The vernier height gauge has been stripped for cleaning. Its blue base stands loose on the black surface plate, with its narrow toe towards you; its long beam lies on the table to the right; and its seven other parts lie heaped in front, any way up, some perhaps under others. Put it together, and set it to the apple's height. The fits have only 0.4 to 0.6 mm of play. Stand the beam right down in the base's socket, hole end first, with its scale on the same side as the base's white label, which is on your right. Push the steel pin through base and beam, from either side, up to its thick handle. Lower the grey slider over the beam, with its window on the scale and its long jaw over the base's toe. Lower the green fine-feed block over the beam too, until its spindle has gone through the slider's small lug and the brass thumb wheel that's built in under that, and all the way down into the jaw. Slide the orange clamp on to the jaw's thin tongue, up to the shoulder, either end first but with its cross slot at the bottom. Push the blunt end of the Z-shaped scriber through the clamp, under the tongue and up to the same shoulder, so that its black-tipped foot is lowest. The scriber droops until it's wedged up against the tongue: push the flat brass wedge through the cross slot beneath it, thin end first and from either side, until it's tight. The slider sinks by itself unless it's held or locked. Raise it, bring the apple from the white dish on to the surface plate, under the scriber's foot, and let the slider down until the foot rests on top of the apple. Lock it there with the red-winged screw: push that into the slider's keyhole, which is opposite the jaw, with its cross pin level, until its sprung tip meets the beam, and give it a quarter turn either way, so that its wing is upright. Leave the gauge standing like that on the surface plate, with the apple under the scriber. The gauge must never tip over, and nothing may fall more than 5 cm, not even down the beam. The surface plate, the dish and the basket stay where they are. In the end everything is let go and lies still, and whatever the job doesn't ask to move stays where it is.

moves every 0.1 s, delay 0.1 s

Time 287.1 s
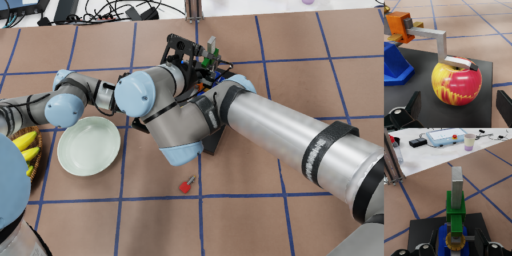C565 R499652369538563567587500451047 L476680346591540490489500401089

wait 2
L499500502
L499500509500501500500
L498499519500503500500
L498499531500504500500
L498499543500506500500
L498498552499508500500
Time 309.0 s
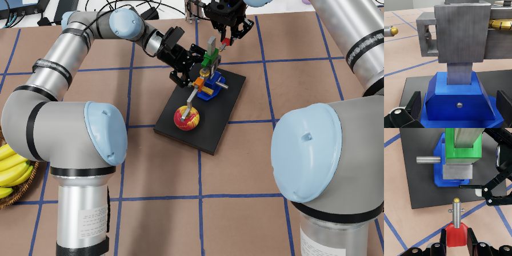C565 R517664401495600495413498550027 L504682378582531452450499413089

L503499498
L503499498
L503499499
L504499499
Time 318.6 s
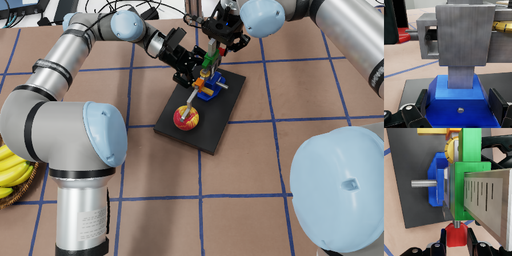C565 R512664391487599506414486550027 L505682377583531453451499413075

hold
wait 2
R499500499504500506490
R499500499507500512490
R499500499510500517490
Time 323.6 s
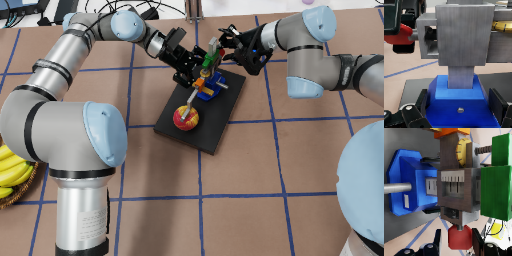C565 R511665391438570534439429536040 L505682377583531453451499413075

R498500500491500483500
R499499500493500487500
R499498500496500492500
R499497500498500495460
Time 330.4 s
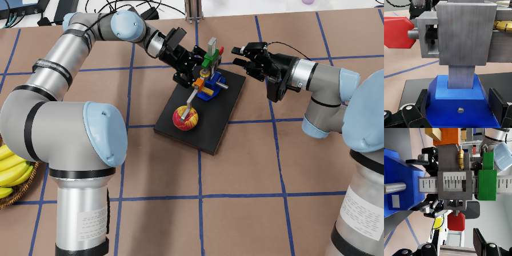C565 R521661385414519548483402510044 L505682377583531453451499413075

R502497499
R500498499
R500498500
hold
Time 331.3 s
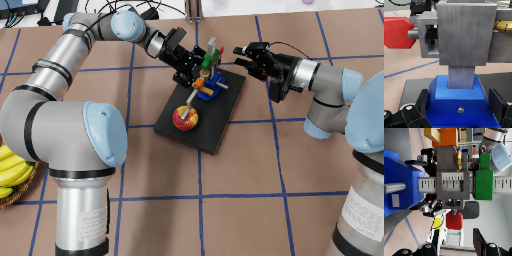C565 R522660385414519548483402509044 L505682377583531453451499413075

L500500500500500500514
L500500501500500500514
L495498503500500500514
L490496506
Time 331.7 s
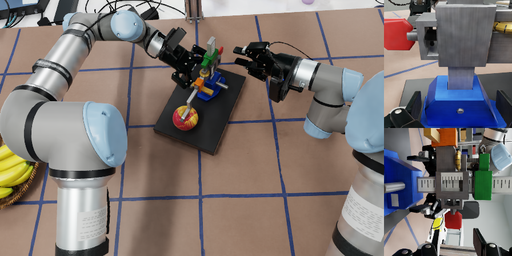C565 R522660385414519548483402509044 L505682377583531453451499413088

L487495508
L485495509
L485495509
L486495508
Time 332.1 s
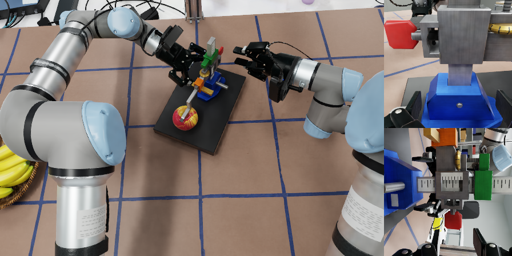C565 R522660385414519548483402509044 L503681379583531453451499413088

L488496507
L489496506
L490497506
L491497506
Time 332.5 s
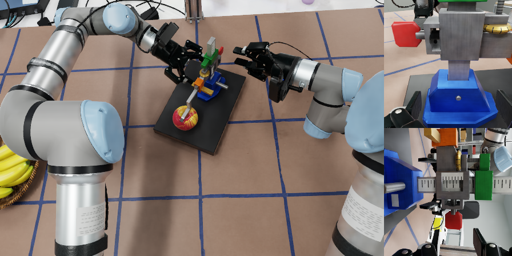C565 R522660385414519548483402509044 L499680381583531453451499413088

L492497505
L492497505
L493497504
L493498504
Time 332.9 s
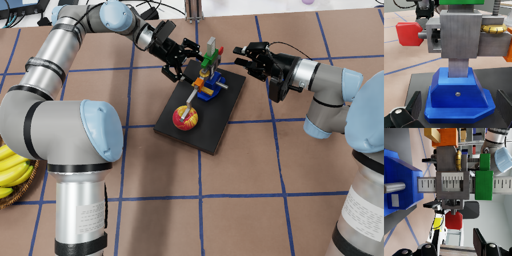C565 R522660385414519548483402509044 L497679382583531453451499413088

L494498504
L495498503
L495499503
L496499503
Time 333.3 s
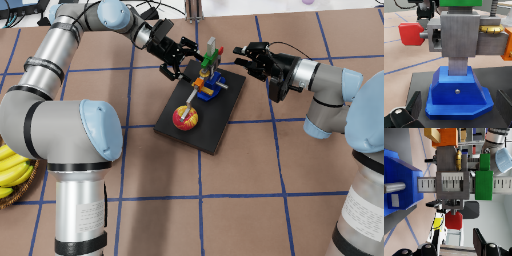C565 R522660385414519548483402509044 L496678383583531453451499413088

L496499503
L496499502
L496499502
L497499502
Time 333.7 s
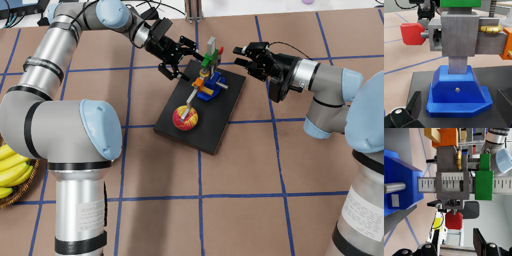C565 R522660385414519548483402509044 L495678383583531453451499413088

L497499502
L497499502
L497499502
L496499502
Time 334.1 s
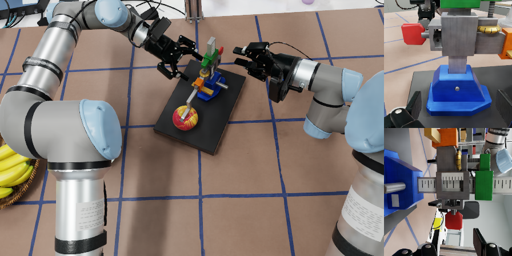C565 R522660385414519548483402509044 L494678384583531453451499413088

L496499502
L497499502
L498499502
hold
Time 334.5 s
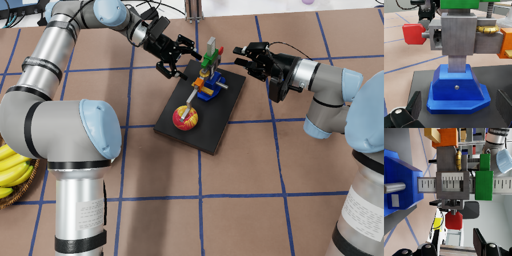C565 R522660385414519548483402509044 L493677384583531453451499413088

hold
hold
hold
hold
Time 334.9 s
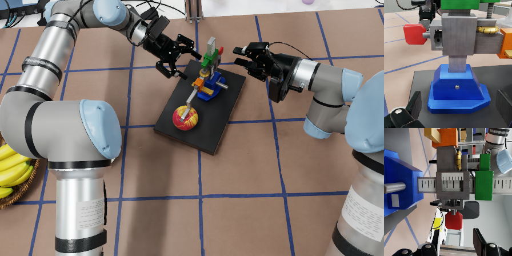C565 R522660385414519548483402509044 L493677384583531453451499413088

hold
hold
hold
hold
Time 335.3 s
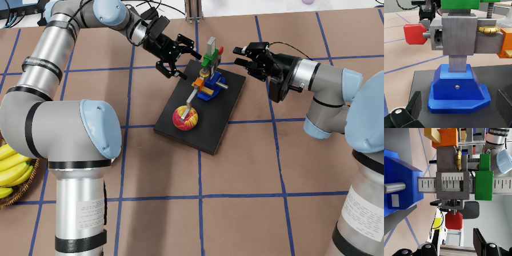C565 R522660385414519548483402509044 L493677384583531453451499413088

hold
hold
hold
hold
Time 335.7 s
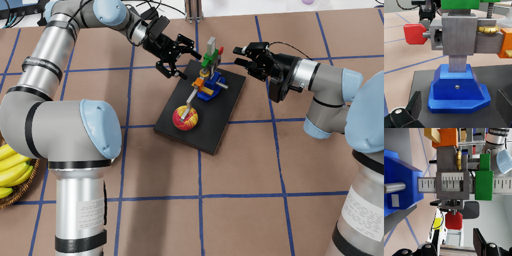C565 R522660385414519548483402509044 L493677384583531453451499413088

hold
hold
hold
hold
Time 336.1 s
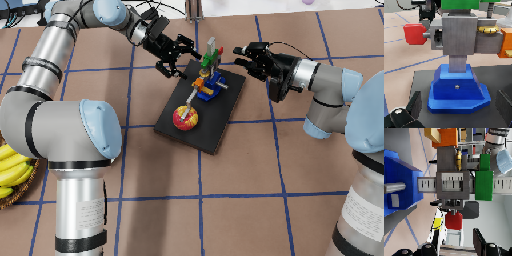C565 R522660385414519548483402509044 L493677384583531453451499413088

done
